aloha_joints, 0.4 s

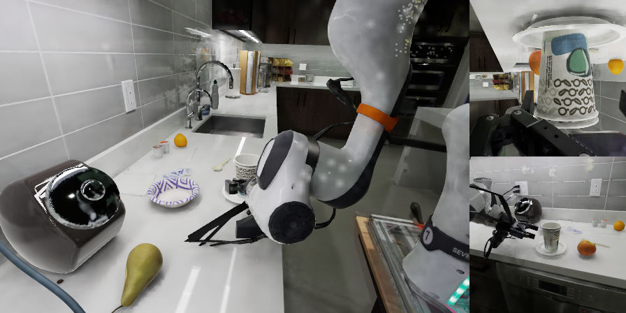R joints 4 15 12 -145 -89 106 161, 465 -95 86, 34 -88 -33, 94 35 0, 89. Camera 368 491 422, 22 -89 -40, -97 -26 4
[0.076, 0.270, 0.208, -2.533, -1.556, 1.854, 2.804, 1.00]

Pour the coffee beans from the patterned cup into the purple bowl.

[0.012, 0.342, 0.137, -2.480, -1.672, 1.915, 2.819, 1.00]
